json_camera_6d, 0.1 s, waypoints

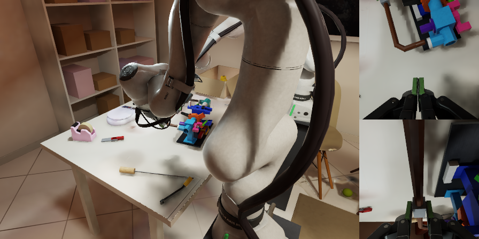R -8 -63 1230, -17 99 -1, 93 15 -33, 21. L -75 19 984, 24 48 84, 79 41 -46, 0. Camera 642, -1 -88 -48
{"right": {"position": [-0.008, -0.063, 1.230], "rotation": [0.326, 0.068, 0.943, 0.931, 0.153, -0.332], "gripper": 0.021}, "left": {"position": [-0.075, 0.019, 0.984], "rotation": [0.567, -0.773, 0.284, 0.789, 0.409, -0.458], "gripper": 0.000}}

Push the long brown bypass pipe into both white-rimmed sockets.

{"right": {"position": [-0.008, -0.059, 1.228], "rotation": [0.330, 0.068, 0.942, 0.925, 0.176, -0.337], "gripper": 0.000}, "left": {"position": [-0.075, 0.019, 0.984], "rotation": [0.568, -0.774, 0.280, 0.787, 0.413, -0.458], "gripper": 0.000}}
